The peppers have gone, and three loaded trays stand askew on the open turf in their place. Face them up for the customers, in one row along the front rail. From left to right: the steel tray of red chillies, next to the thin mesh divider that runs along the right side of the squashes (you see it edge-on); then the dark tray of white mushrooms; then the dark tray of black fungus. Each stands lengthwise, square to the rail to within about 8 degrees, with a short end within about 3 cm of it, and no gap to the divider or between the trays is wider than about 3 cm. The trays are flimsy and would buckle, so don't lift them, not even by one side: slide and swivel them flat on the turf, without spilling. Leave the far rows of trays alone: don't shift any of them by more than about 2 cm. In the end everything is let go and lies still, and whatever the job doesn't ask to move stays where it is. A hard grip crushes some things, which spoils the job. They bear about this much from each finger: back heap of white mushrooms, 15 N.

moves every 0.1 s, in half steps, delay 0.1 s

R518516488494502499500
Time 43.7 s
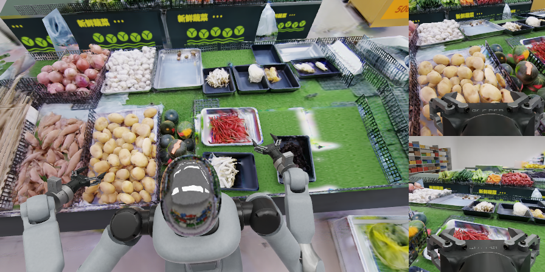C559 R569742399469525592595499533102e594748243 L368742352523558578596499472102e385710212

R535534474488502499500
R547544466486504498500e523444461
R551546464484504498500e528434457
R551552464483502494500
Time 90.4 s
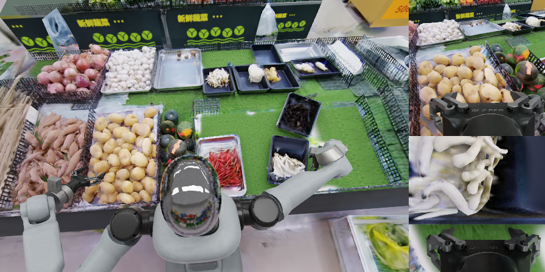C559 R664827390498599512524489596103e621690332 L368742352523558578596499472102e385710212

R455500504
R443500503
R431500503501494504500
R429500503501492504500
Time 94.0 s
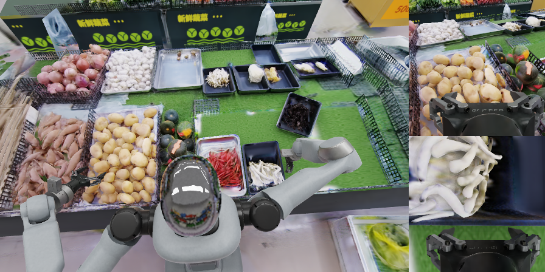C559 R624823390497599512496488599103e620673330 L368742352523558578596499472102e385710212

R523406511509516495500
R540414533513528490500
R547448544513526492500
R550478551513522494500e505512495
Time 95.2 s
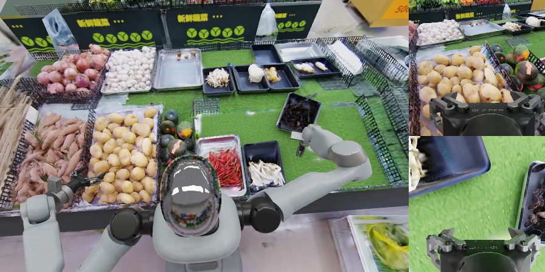C559 R645802411516594529528467590103e622670324 L368742352523558578596499472102e385710212

R558486556513520494500
R540492531507512495500
R538492531507512495500
R549492544513518496500
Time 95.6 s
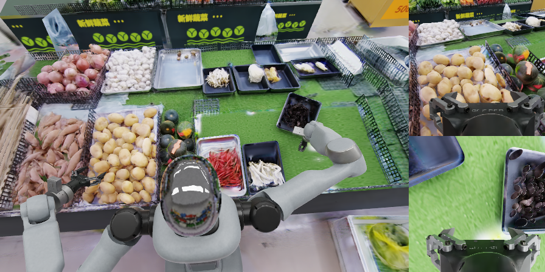C559 R652800420521592534536460584103e621672328 L368742352523558578596499472102e385710212

R556488553515520494500
R558488550515520494500
R558486552515520494500
R555488547515520494500
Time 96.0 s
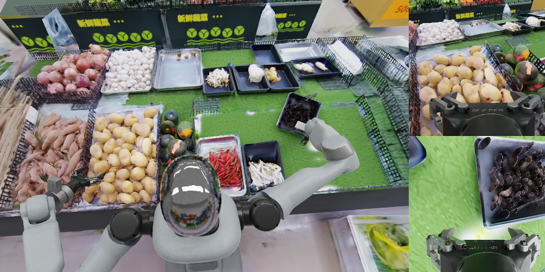C559 R661798431528587540546451574103e619676333 L368742352523558578596499472102e385710212

R554488549517520496500
R556488549517522496500
R551488541515518496500
R542490535514516498500
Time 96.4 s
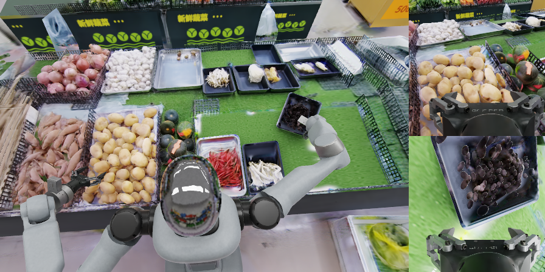C559 R669796441535582545554443562103e616681338 L368742352523558578596499472102e385710212

R541490529514516498500
R535492525512514498500
R530494520510512499500
R521496509504508499500
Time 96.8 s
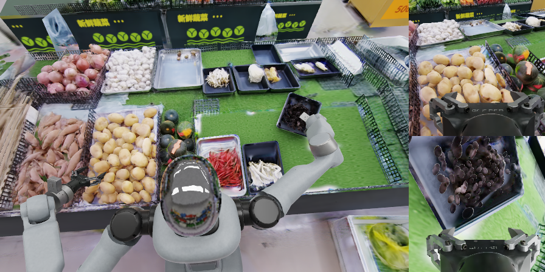C559 R676794449541576550560436549103e614687342 L368742352523558578596499472102e385710212

R519494506504508499500
R517494510508508499500
R519494508508508499500
R517496506506508501500
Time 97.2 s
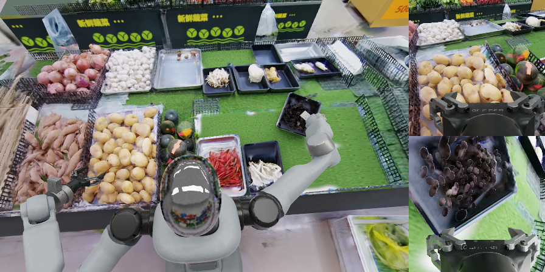C559 R678794451543574552562434543103e613689343 L368742352523558578596499472102e385710212

R517496508506508499500
R517496508506508499500
R514498504504506500500
R514496502
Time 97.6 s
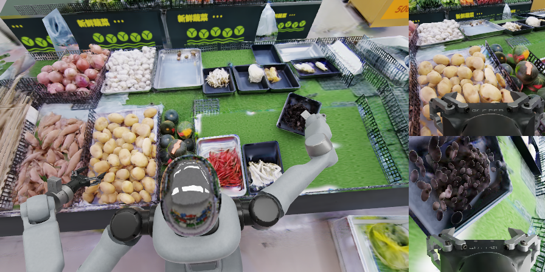C559 R680793453545572553564433537103e612691344 L368742352523558578596499472102e385710212

R510496499
R506498497
R506498497
R506498497
R506498497
R504498497
R504498497
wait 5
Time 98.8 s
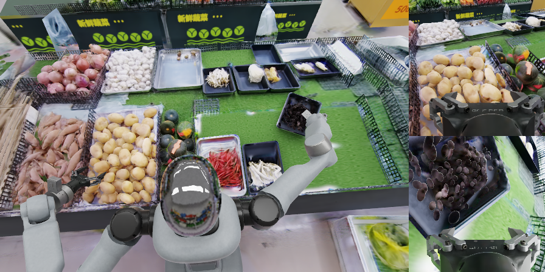C559 R681793453546571553564432536103e612693345 L368742352523558578596499472102e385710212

R501528504
R501556508498500498500
R497574510
R496572514
R501542506
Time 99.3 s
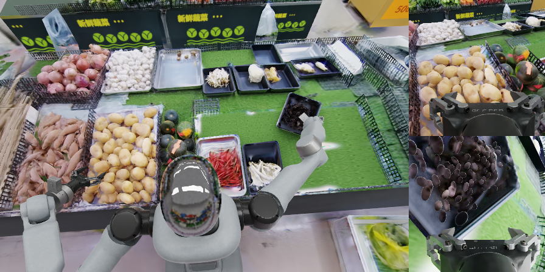C559 R681804455546572552564432536103e607701349 L368742352523558578596499472102e385710212

R504522500
R508516499
R508516485496500501500
R513506475490498501500
